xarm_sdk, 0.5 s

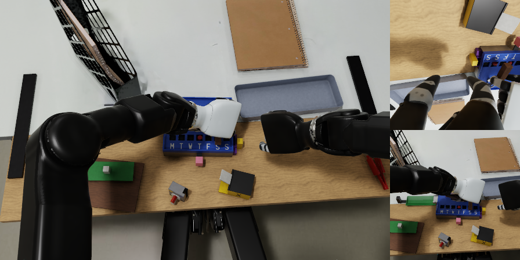R 443 -124 124, 34 8 -94, 1 100 9, 38, tips 9 42 211, 14 94 203, -3 54 137, -25 64 135, -47 75 135. L 510 -8 71, 20 -5 -98, -8 -100 4, 14, tips 9 59 193, 17 127 184, 25 88 133, 47 95 126, 69 106 120. Camera 119 51 891, 42 0 -91, -1 -100 0
right.set_servo_cartesian([442.8, -124.3, 124.0, 174.7, 19.9, 177.8])
right.set_gripper_position(336)
right.move_thumb(8.8, 41.7, 210.6)
right.move_index(14.2, 94.0, 203.2)
right.move_middle(-2.6, 54.5, 137.4)
right.move_ring(-25.4, 63.6, 135.4)
right.move_little(-47.4, 74.8, 135.2)
left.set_servo_cartesian([510.3, -8.3, 71.0, 177.9, -11.9, -4.0])
left.set_gripper_position(127)
left.move_thumb(8.7, 59.0, 193.1)
left.move_index(16.7, 126.8, 183.7)
left.move_middle(25.2, 88.3, 133.3)
left.move_ring(47.0, 95.1, 125.8)
left.move_little(68.8, 106.4, 120.1)

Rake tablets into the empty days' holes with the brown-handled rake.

right.set_servo_cartesian([442.9, -124.4, 124.2, 174.7, 20.0, 177.9])
right.set_gripper_position(321)
right.move_thumb(8.9, 41.3, 210.6)
right.move_index(14.1, 93.5, 203.2)
left.set_servo_cartesian([528.6, -6.7, 71.4, 178.5, -13.1, -6.8])
left.set_gripper_position(0)
left.move_thumb(8.6, 58.7, 193.0)
